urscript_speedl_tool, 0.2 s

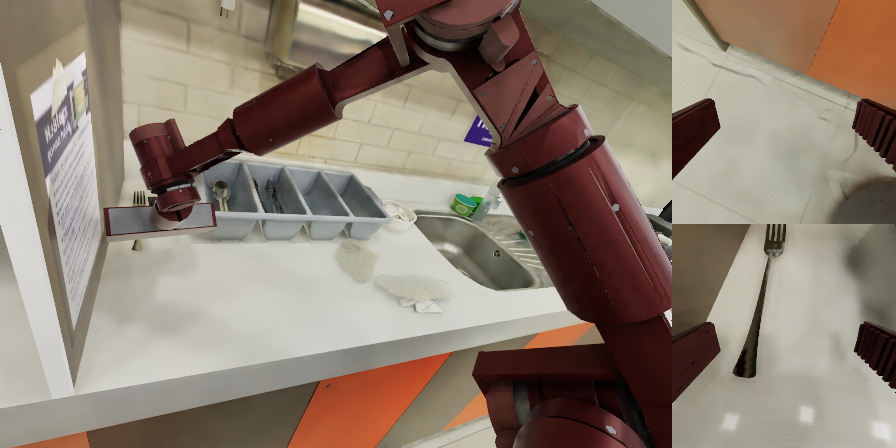R -244 458 544, -37 71 60, 84 -2 53, 92. L -492 929 -123, -38 85 37, 70 0 72, 92. Base. Head -49 40. Camera 491, 16 51 84, 95 -30 0

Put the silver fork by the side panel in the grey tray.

speedl(in_tool([-0.059, 0.007, 0.056, 0.00, -0.03, 0.03]), a=5) # right
rq_move(2) # right
speedl(in_tool([0.000, 0.000, 0.000, 0.00, 0.00, 0.00]), a=5) # left
rq_move(0) # left
set_base([0.000, 0.000, 0.00])
set_head([0.00, 0.00])
